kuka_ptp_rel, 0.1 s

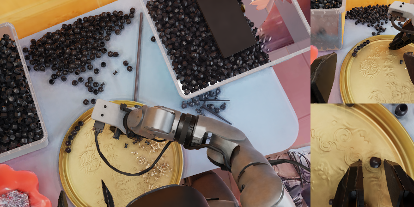R joints -49 -8 45 19 35 59 -1, 288 39 17, 31 39 -87, 78 -63 -1, 24. L joints 56 14 -6 -44 -4 -3 -4, 156 148 137, 94 -11 -32, -12 -99 0, 80. Camera 100 8 1027, 19 -8 -98, -38 -93 0

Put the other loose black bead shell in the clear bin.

R: PTP_REL {A1 -0.05, A2 0.18, A3 -0.02, A4 0.28, A5 -0.05, A6 0.01, A7 -0.14}
R: GRIP(21.8)
